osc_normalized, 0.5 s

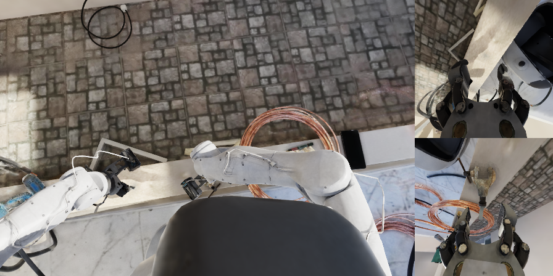R 334 8 125, 6 -6 -100, 75 66 1, 64. L 274 317 131, 20 -23 -95, -74 -67 0, 60. Camera 176 25 1194, 24 1 -97, 5 -100 0

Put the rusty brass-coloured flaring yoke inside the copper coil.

[0.013, -0.034, -0.352, 0.000, 0.000, 0.000, -0.08, 0.000, 0.000, 0.000, 0.000, 0.000, 0.000, -0.01]
